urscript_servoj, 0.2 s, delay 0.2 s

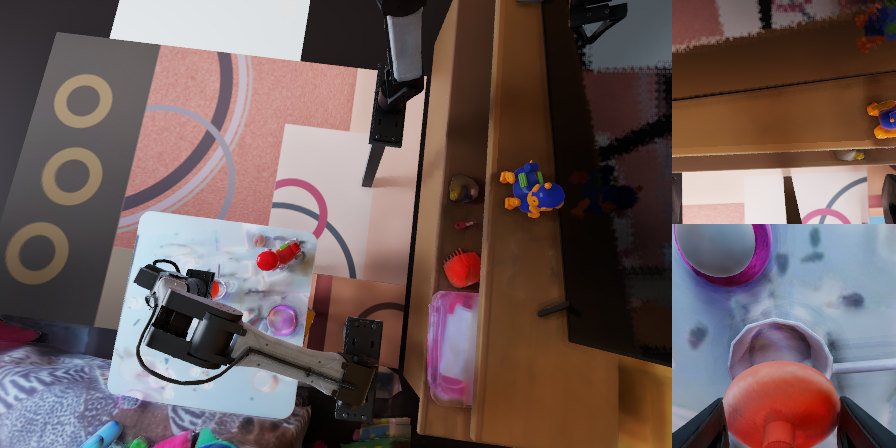R joints 166 161 102 -32 0 -14, -434 -200 75, 0 0 -100, 1 100 0, 54. L joints 12 77 97 -84 7 11, 274 347 592, 46 -3 -89, -1 -100 3, 98. Camera -74 -136 1091, -2 16 -99, 99 13 0
servoj([2.8948, 2.8061, 1.7857, -0.5519, 0.0010, -0.2396]) # right
rq_move(115) # right
servoj([0.2139, 1.3432, 1.6970, -1.4630, 0.1248, 0.1857]) # left
rq_move(0) # left

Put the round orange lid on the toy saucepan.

servoj([2.8970, 2.8875, 1.8323, -0.5450, 0.0018, -0.2369]) # right
rq_move(127) # right
